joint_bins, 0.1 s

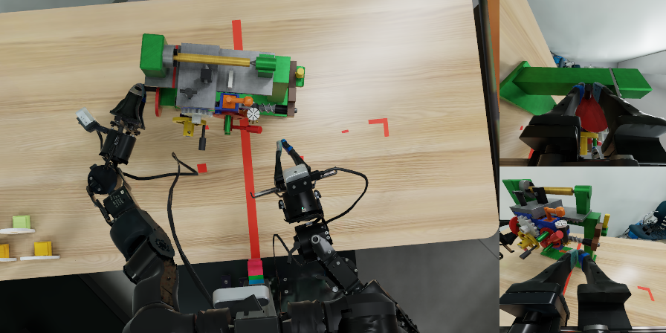R joints -12 22 -31 106 14 -22 -2, 319 -73 210, 96 20 -18, 20 -98 -1, 0. L joints -35 -8 -45 25 -68 -32 55, 459 194 168, 91 -42 -2, 2 -1 100, 14. Camera 175 0 1470, 8 -1 -100, -9 -100 0

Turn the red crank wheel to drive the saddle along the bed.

128 128 128 128 128 128 128 0 129 130 128 135 128 132 130 0
